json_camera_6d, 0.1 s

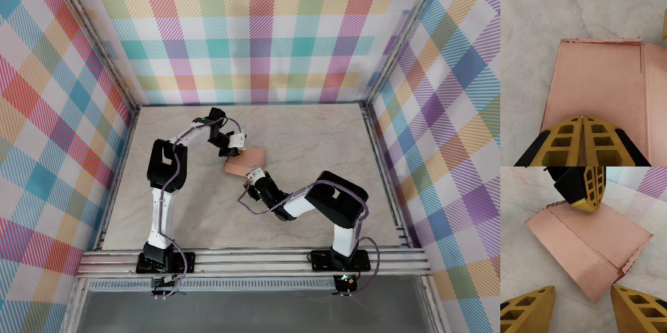R 19 53 1035, -37 -43 82, 84 -54 10, 52. L -41 -61 1088, 66 36 66, -13 92 -37, 0. Camera 963, -1 -50 -86
{"right": {"position": [0.019, 0.053, 1.035], "rotation": [-0.400, -0.728, -0.557, 0.837, -0.538, 0.102], "gripper": 0.052}, "left": {"position": [-0.041, -0.061, 1.088], "rotation": [0.744, -0.161, -0.649, -0.127, 0.919, -0.373], "gripper": 0.000}}

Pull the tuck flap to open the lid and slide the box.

{"right": {"position": [0.027, 0.053, 1.028], "rotation": [-0.602, -0.621, -0.503, 0.732, -0.681, -0.035], "gripper": 0.051}, "left": {"position": [-0.041, -0.061, 1.088], "rotation": [0.743, -0.161, -0.649, -0.127, 0.919, -0.373], "gripper": 0.000}}
